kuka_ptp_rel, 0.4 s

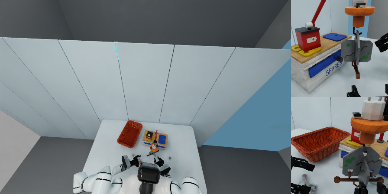R joints -17 93 -165 -111 -75 39 -271, 247 -97 159, 79 37 -50, 42 -91 0, 27. L joints -1 -87 153 89 -12 18 -11, 240 52 124, 45 -77 -45, -86 -51 0, 62. Camera -67 14 1340, 68 2 -73, 5 -100 2

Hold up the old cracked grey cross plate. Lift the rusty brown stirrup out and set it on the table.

R: PTP_REL {A1 3.27, A2 3.60, A3 2.11, A4 3.61, A5 3.78, A6 -0.69, A7 -1.49}
R: GRIP(26.4)
L: PTP_REL {A1 -10.73, A2 0.52, A3 1.97, A4 0.67, A5 -2.38, A6 -7.06, A7 -5.74}
L: GRIP(30.2)
